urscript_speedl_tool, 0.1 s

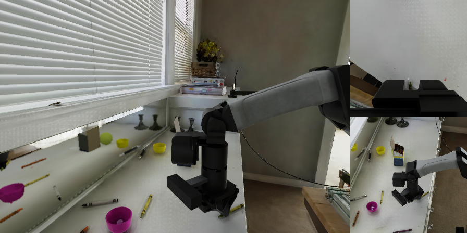R 133 337 423, 4 100 1, -53 1 85, 5. Camera 350, 0 22 98, 100 -2 0

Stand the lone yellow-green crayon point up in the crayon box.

speedl(in_tool([-0.017, 0.050, -0.183, -0.26, 0.33, 0.28]), a=5)
rq_move(255)
